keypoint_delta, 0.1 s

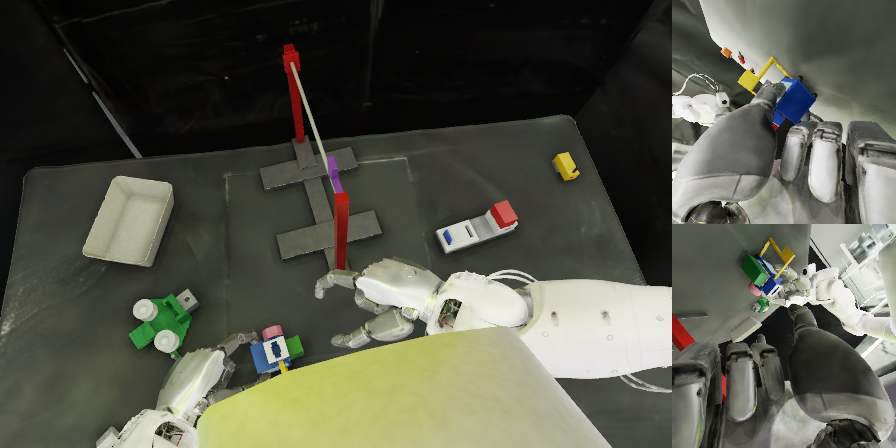R -2 654 149, -69 68 -24, 34 1 -94, 60, tips -57 -60 201, -54 -132 201, -27 -77 97, -7 -79 92, 11 -86 82. L -130 769 97, 66 71 26, -37 0 93, 41, tips -51 68 197, -52 123 197, -27 78 98, -5 80 94, 13 86 84. Camera 800, 0 91 42, 100 0 0

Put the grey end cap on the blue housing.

R578542524509501545474497528r500500500 L500500500515500462484500539i500500500r500500500
